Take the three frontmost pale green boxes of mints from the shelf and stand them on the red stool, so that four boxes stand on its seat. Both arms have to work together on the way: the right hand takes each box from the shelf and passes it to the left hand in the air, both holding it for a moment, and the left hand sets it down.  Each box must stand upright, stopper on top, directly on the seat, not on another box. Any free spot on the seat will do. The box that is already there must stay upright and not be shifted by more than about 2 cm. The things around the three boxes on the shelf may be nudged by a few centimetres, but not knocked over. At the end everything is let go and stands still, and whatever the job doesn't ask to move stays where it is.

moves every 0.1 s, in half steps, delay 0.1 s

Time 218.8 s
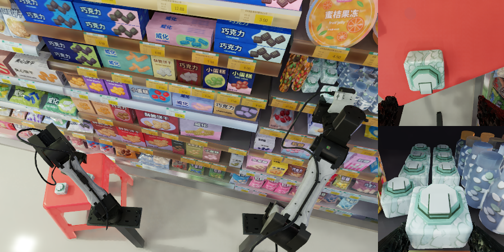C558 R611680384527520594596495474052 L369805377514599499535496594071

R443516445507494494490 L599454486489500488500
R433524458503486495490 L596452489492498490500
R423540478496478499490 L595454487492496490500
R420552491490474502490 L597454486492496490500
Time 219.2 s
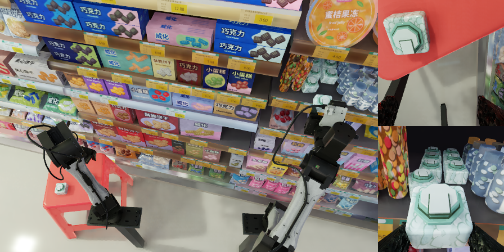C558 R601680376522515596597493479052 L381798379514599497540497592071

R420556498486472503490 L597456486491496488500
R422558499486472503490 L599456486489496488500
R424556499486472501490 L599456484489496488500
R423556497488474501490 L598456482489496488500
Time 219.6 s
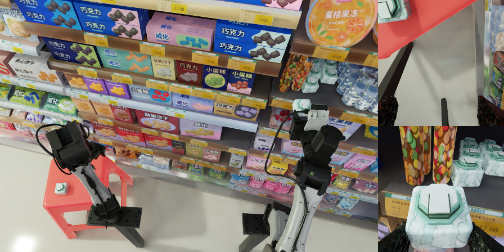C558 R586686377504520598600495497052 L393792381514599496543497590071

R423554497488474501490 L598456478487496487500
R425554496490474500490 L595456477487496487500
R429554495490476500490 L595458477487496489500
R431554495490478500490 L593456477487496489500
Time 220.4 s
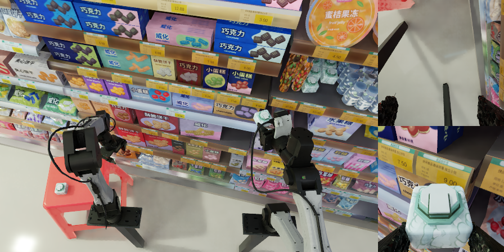C558 R559701375471533590595497532052 L419781382517598491551499586071

R438542496503484503490 L582446492492496494500
R440536497505484505490 L584448489492496494500
R438534498507486505490 L583448485490494494505
R438534498508486506490 L583450485490494494505
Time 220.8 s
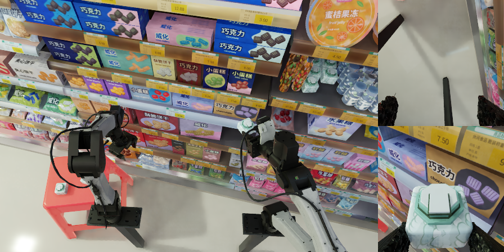C558 R547710373459537583589498545052 L431775384517598490555499584073

R438536496508486506490 L583450485490494494506
R440536497508488508490 L582450483490496494500
R439536495510488508490 L580450482491496496505
R439536495510488508490 L580450480491496496500
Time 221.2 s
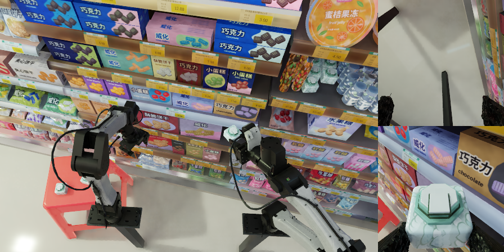C558 R535718370449537578583499555052 L444769385518598490558498582080

R439540495508488508490 L577454479489496496505
R438540498508490508490 L577456479487496497500
R438538496508488510490 L577460479487498499505
R438536496510488510490 L577466477485498499500
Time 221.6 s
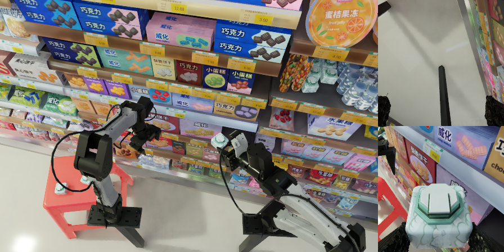C558 R524727367442539571577498564052 L457761385519598492561494579085

R438534496511488512490 L576474475482498502500
R435532494511488512490 L572476475482498502500
R433530495509488514490 L572474475482498502500
R434530498509488514490 L570474474484498502500
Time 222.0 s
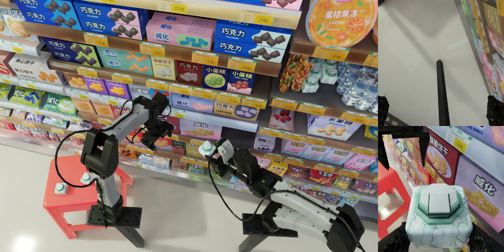C558 R513737365435540565570498571052 L470756385519598491565494576087

R436530506510490516490 L571474468484498504500
R441524511510492516490 L565480463482496504500
R456508512510494516490 L545488465482494504500
R462496515510496518490 L533494464483492506500
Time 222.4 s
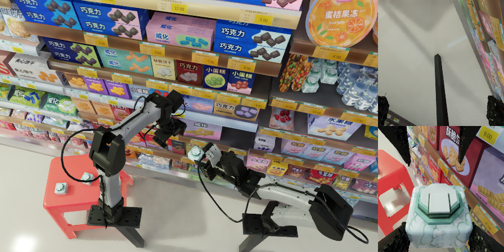C558 R504746366432541561566498575052 L482751383520598491567494574087

R469494515510498516490 L525498464483492506500
R468500513507498515490 L527498463485494505500
R474498510507498513490 L525500466487494505500
R476490510507498515490 L520502469487494505500
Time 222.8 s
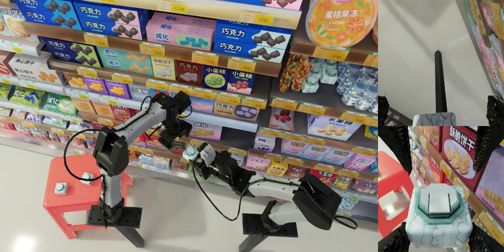C558 R500750368431540561566498575052 L487749380519598489567495574087

R483480508507498515490 L511504475487494505500
R483480508507498513490 L509504477487494505500
R484480510507498513490 L509504477487494505500
R482484512507498513490 L511504475488494503500
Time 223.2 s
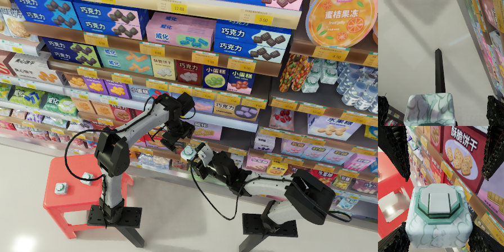C558 R498751369431538561566498575052 L489749379519598489567496574087

R480482513507498513490 L512504473488494503500
R482476512507498513490 L511504475488494503500
R484470510507498513490 L507504478488494503500
R488468509507498513490 L504504483488494503500
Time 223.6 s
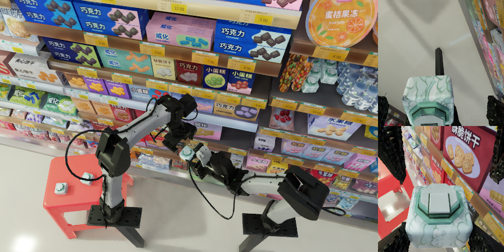C558 R497753370431539561566498575052 L490749378519598488566496575087

R491470506507498513490 L502504483488494503500
R493474506507498511490 L500504484488496503500
R493476504507498511490 L501504485488496503500
R495476503505498511490 L501506485490496502500
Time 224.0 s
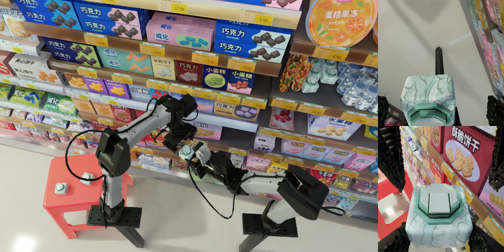C558 R496752370430537562566498575052 L490749377519597487566497575087

R495480503504498509490 L502506489493498504500
R498488502501500506490 L500504492
R498494500 L499502496
hold
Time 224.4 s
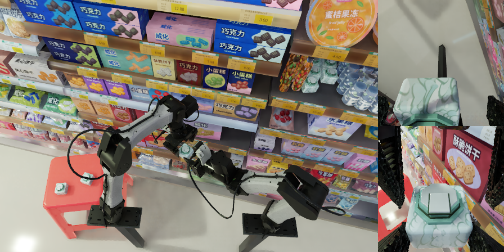C558 R495749370429533562565499576052 L491750375517597484565501576087

hold
hold
hold
L498500502502500500460
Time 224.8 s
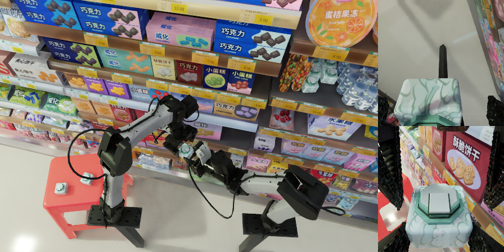C558 R495749370428533562565499576052 L491749375517597484565501576087

L498500502502500500460
L498500502502500500460
L503500505503500497460
L503500505503500497460
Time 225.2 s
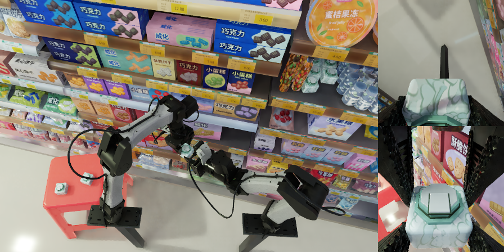C558 R495749371429533562566499575052 L490749375517597483565502576052

L503500505503500497460
L503500505
L503500505
L503500505
L503500503
L503500503
R500500498500498500524
R500500498502498500524
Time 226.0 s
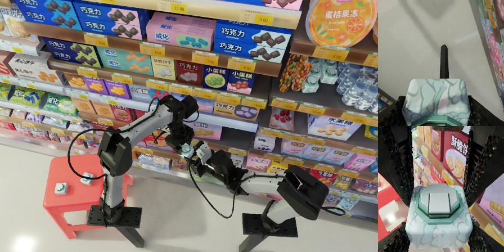C558 R495749371429533562566499575053 L490750375517597483565502576052

R500500498502498500521
L495496495
L492496492
L492496492
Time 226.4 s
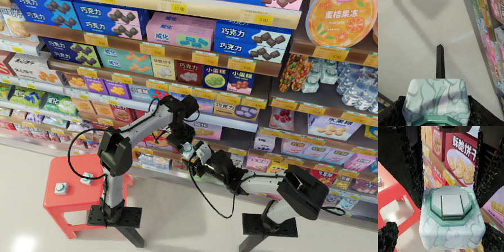C558 R495749371428533562565500576074 L492750376519597485565499576052

R507496496 L480498502
R514494491 L470500511
R531482481 L449506520
R544478469499502496500 L429510530
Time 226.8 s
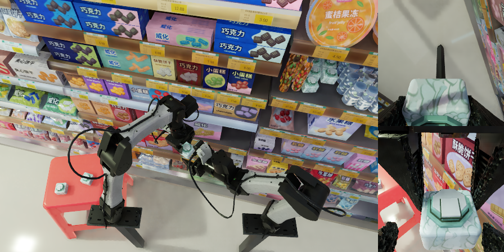C558 R495745370427529562565500576074 L489751378518597485564500577052

R560488466496504493500 L416514527498500502490
R567504469491506488500 L414516519500500500490
R571518478488508482500 L416520511
R575522485487510480500 L421520512505502497490
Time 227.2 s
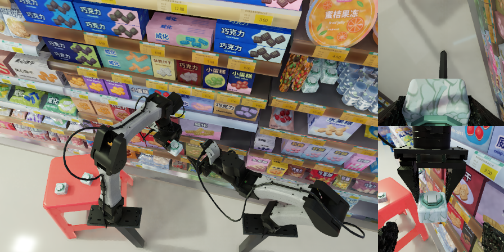C558 R502733366426523563565501576074 L474754380517597482560504580052

R577522495487512480500 L423522513507502496490
R574520502485512481500 L423524515507502496490
R569516505485512481500 L424526517507502496490
R563506506486512483500 L422526518508502498490
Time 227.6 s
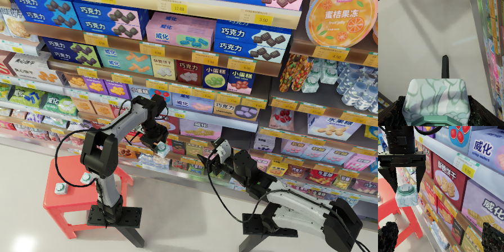C558 R513730367432526568571501571074 L461759381519597483557504582052

R559490507489510486500 L422526516508502498490
R559482507491510488500 L422526516506502499490
R561484507492510490500 L420526516506502499490
R559486505492508490500 L419528514506502501490
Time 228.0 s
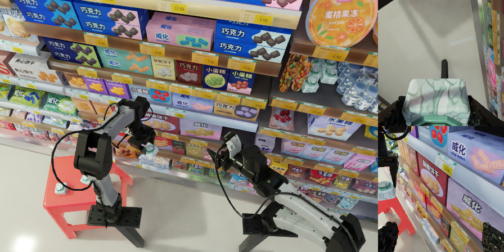C558 R522724370437527573576500565074 L448763382521596484553503585052

R558486503490508490500 L417528513506504501490
R556482504490508490500 L416528511506504501490
R554480502490506492500 L415528513507504503490
R553482500490506492500 L414530511507504503490
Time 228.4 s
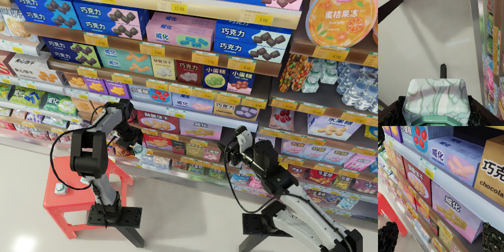C558 R531717372443527577580500560074 L435768383522596486549501587052

R555484500490506492500 L414532511505504503490
R553482498490506492500 L414534509503504503490
R553480498490508494500 L413538507
R551480499492506494500 L413546503498504502490
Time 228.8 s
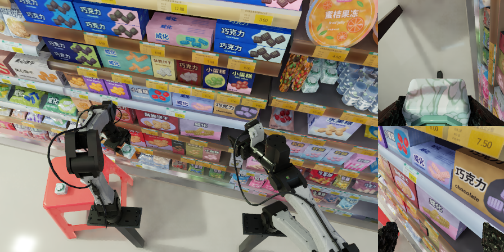C558 R541710375449528581584499553074 L422770385522597491546498589052

R553482498493508495500 L414552501497504503490
R553484498491508496500 L414552501495504503490
R551484499491508496500 L414550501497504503490
R549482499491508496500 L413548503497504503490
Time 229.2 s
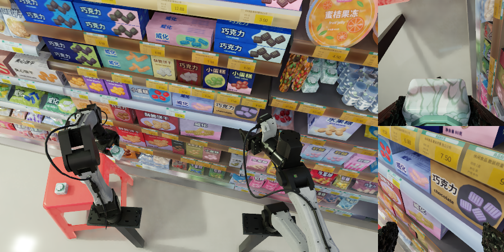C558 R551703376456527586589498546074 L409776385523597490543499590052

R549484501493508495500 L410544508
R550490503491510496500 L408540512499504504490
R552494505489510498500 L408538519501504506490
R552490505491510498500 L405538517501504506490
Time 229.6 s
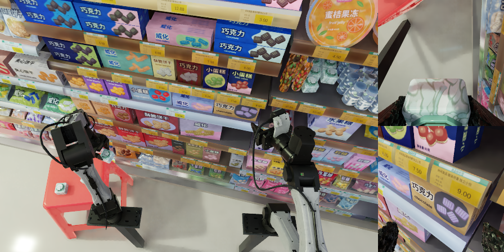C558 R561697378464525590592496538074 L396782385523597491540500592052

R552488505492512500500 L405540515501504506490
R550488503494512499500 L405540513501502504490
R550490505494512499500 L406542511499502504490
R555490506494514499500 L406542511499502504490
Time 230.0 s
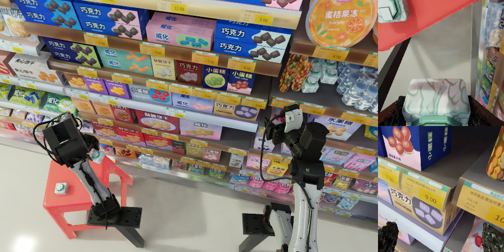C558 R571692380474524593596494528074 L382787386522597493537499593052

R555490506494514501500 L408542509499502504490
R555490506494516501500 L407542507
R557488506496516501500 L407544505499502504490
R557488508496518501500 L407544505497502503490
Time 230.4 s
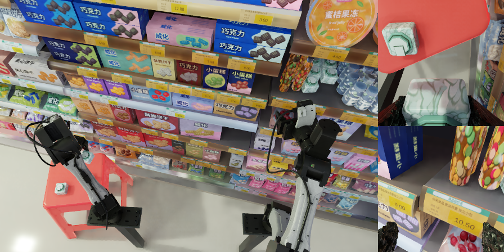C558 R581687381484522596598493518074 L368792388521598495534498594052

R559488507498518500500 L410546502497500503490
R559486509498518500500 L412546499
R563482508500520500500 L416548492494500499490
R564476510502520500500 L418550492491500498490
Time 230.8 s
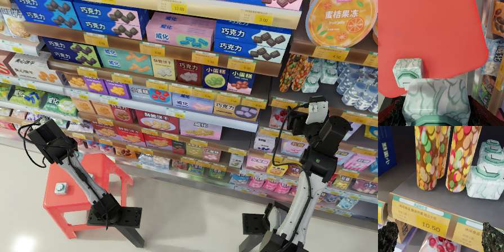C558 R591684383495522597599492507074 L353797390517598498531496595052

R564474510504520499500 L431560487491502496490
R566472512504520499500 L445570482488502494490
R561480523500518502500 L465586479488504492490
R552488531498514502500 L479590480488504492490
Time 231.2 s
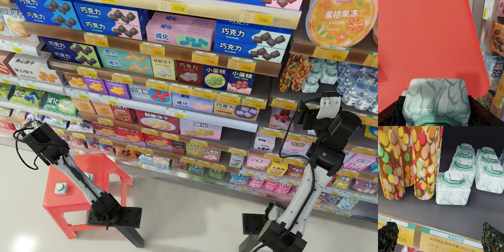C558 R601680386504521598600491498074 L342805391516599499528496596052

R537496529498510502500 L492574481490506494490
R527510529495506505500 L493566485493506495490
R516512527494504508500 L484558493496504501490
R512512528494502508500 L481558496
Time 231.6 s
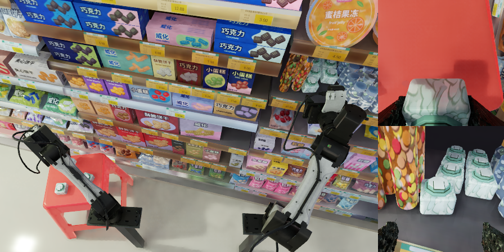C558 R605680390505522597600492497074 L342813390520598496529498596052

R508512525494502508500 L484558493
R503512522495500505500 L486554493
R503508514497502505500 L486542493
R505506511497502505500 L486540493
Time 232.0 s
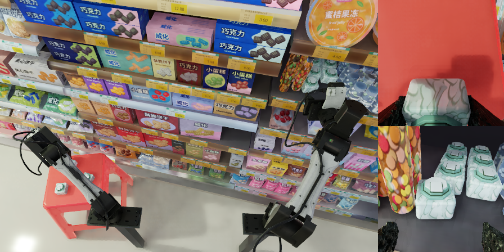C558 R605682393503524597600494498074 L341818390519598496529498596052

R503506512497502505500 L486540493
R504508516495500505500 L488544492
R502510516495500505500 L492546490496504499490
R501510514495500505500 L492544490496504499490
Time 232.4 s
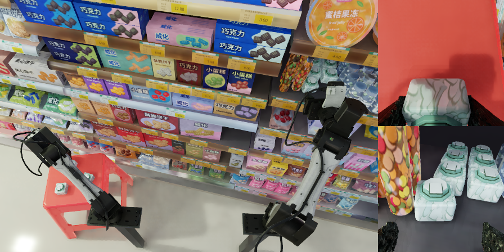C558 R606682395503525597600494499074 L341820390519598496529498596052

R500510510495500505500 L492536490496504499490
R500506508 L492530492
R499506506 L492526492
R499508504 L492526492
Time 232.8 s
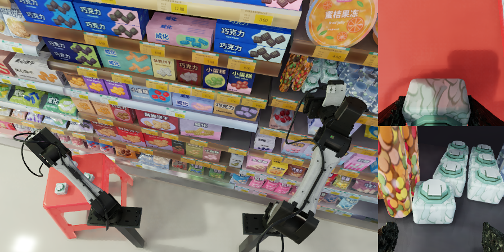C558 R606682396502525597600494499074 L340822390519598496529498596052

R499508504 L493528489
R499508504 L495528489
R498508502 L499524488
R500510500 L500516490
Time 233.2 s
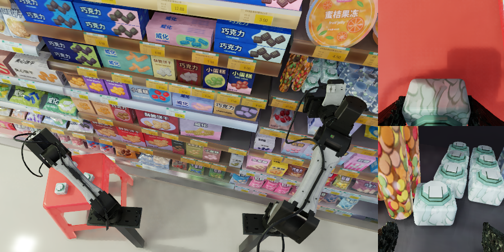C558 R605682396502525597600495500074 L340823390519598496530498596052

R502508500 L500516490
R502508500 L500514490
R502508500 L500514490
R502504498 L500514490
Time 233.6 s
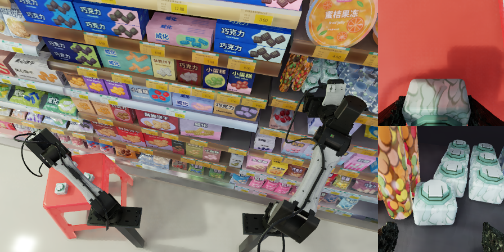C558 R605683396502527596600496499074 L340823390520598496530498595052

R500502498 L500514490
R500500500 L500514490
L500514490
L500514490
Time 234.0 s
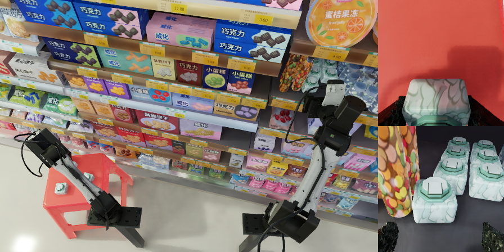C558 R605683396502527596600497499074 L340823390520598496530498595052

L500514490
R501506514500498500500 L499506496500500500490
R504512526496496501500 L500500500
R504512526 L500498502
R502510528498496500500 L500500500502500500521
R499506523498496500500 L500500500502500500521
R497502523 L500500500502500500519
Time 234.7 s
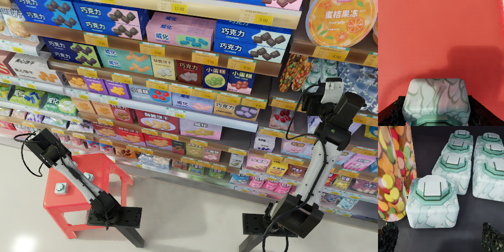C558 R606687401499531595600499501074 L340823390520598496531498595071

R500500520500496500500
R500502516 L503496505
R502500516500496500500 L503496505
R500502518 L503496503
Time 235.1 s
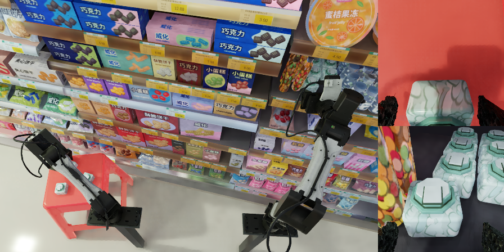C558 R606688403498532595600500502074 L339824390519598496531498595071

R499502521 L503496503
R495502515500496500500 L503496503
R498498511 L503496503
R501494506 L503496503
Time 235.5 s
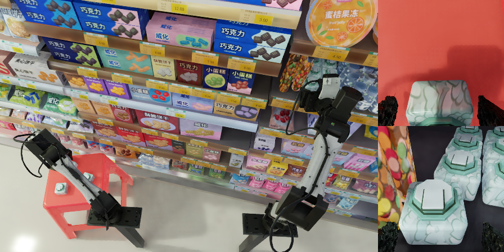C558 R605689405496534594600500504074 L339824390519598496531498595071

R501494504 L502496502
R501496504
R501496504
R501496504
R500496502
R500496502 L500496502
R498496502 L498496502
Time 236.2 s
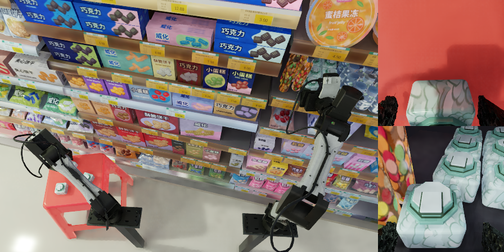C558 R606689406496534594600501504074 L339824389520598495531498595071

R500494502 L498496502
R500496500 L498496502
L498496502
L498496502
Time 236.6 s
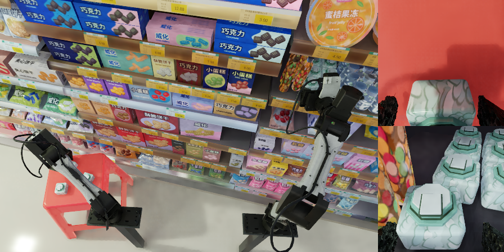C558 R606688406497533594600500504074 L340824389520598495531498595071

L498496502
L498496502
L498496502
L498496502
L498496502
L498496502
L498496502
L498496502
L498496502
L498496502
L498496502
L498496502
R500500500500500500460 L498496502
